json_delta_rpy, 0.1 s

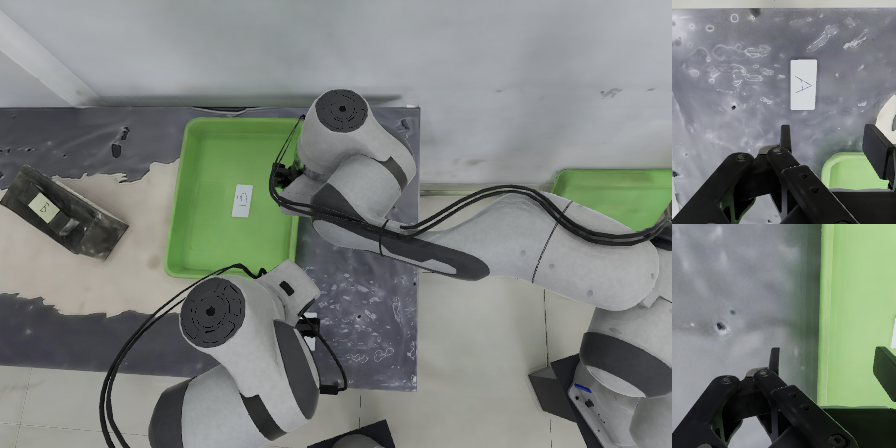R 561 197 86, 10 31 -95, 37 87 33, 69. L 306 289 186, 0 0 -100, 37 93 0, 55. Camera 210 134 999, 28 2 -96, -32 -94 -12

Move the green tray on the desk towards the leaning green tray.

{"right": {"position": {"x": 1.4, "y": 3.9, "z": -11.1}, "rotation": {"roll": -0.1, "pitch": 0.1, "yaw": 0.0}, "grip": 0.78}, "left": {"grip": 0.62}}
